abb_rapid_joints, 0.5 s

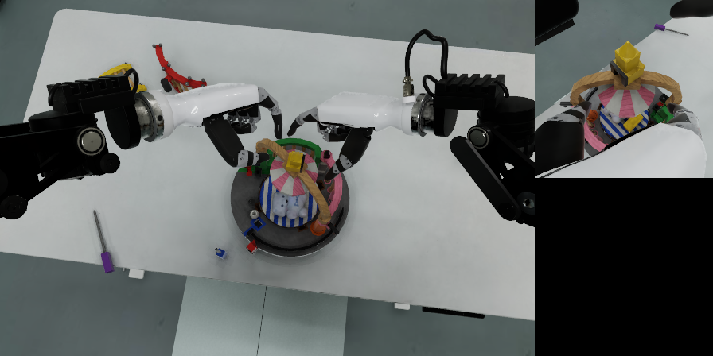R joints 81 -32 16 70 -75 43 21, 402 -44 183, -55 54 -64, 71 71 0, 80, tips -26 116 207, -28 206 207, -39 127 163, -60 130 156, -82 134 150. L joints -126 39 42 -98 10 -7 -4, 381 17 268, -38 -77 -51, 92 -38 -12, 30, tips 28 114 189, 30 180 200, 37 127 148, 58 132 142, 80 136 135. Camera 184 -1 773, 29 4 -96, 9 -100 -1
T_ROB_R: MoveAbsJ [81.1,-32.0,16.2,69.6,-75.3,43.0,20.7], vmax, fine, tool0;
T_ROB_R: g_MoveTo 80.0;
T_ROB_R: Set_thumb [-26.4,116.4,206.7];
T_ROB_R: Set_index [-27.6,206.2,206.5];
T_ROB_R: Set_middle [-39.0,127.4,163.2];
T_ROB_R: Set_ring [-60.3,130.3,156.1];
T_ROB_R: Set_little [-81.6,133.8,150.4];
T_ROB_L: MoveAbsJ [-125.8,38.9,41.5,-97.7,9.8,-6.6,-4.5], vmax, fine, tool0;
T_ROB_L: g_MoveTo 29.6;
T_ROB_L: Set_thumb [28.1,114.0,189.3];
T_ROB_L: Set_index [30.1,179.5,199.9];
T_ROB_L: Set_middle [36.9,127.0,148.2];
T_ROB_L: Set_ring [58.4,132.0,141.5];
T_ROB_L: Set_little [79.5,136.0,134.9];

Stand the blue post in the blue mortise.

T_ROB_R: g_MoveTo 85.5;
T_ROB_R: Set_thumb [-26.4,116.8,206.7];
T_ROB_R: Set_middle [-38.9,127.4,163.0];
T_ROB_L: MoveAbsJ [-122.2,39.8,38.2,-97.5,11.0,-7.5,-5.3], vmax, fine, tool0;
T_ROB_L: g_MoveTo 34.5;
T_ROB_L: Set_thumb [28.1,114.6,189.2];
T_ROB_L: Set_index [30.1,179.2,199.9];
T_ROB_L: Set_middle [36.9,127.0,148.1];
